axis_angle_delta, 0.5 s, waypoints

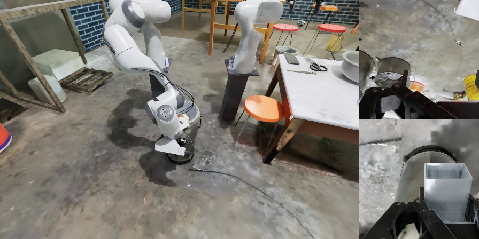R 536 -110 259, -28 6 -96, -15 -99 -2, 50. L 345 364 864, 47 -2 -88, -2 100 -3, 87. Camera 1082 -33 984, -72 -7 -69, -9 100 0

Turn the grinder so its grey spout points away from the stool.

right position: -1.6 -5.2 0.3; rotation: -0.47 0.27 -0.84 6.7; gripper: 5.0
